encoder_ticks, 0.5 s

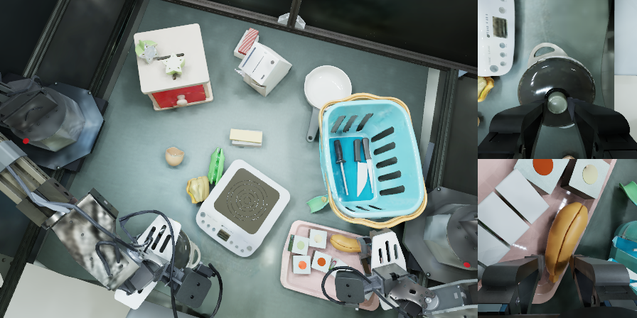R joints 47 -10 60 -32 48 42, -76 -283 23, 30 24 -92, 82 43 37, 26. L joints -30 14 10 0 64 -20, -202 124 85, 0 0 -100, -98 18 0, 25. Camera -119 -10 719, 22 6 -97, 27 -96 1
2580,1936,2726,1687,2594,2530,26,1705,2209,2165,2046,2780,1816,25

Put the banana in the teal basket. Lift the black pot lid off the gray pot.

2585,1804,2659,1755,2770,2414,0,1722,2099,2222,2049,2830,1830,0
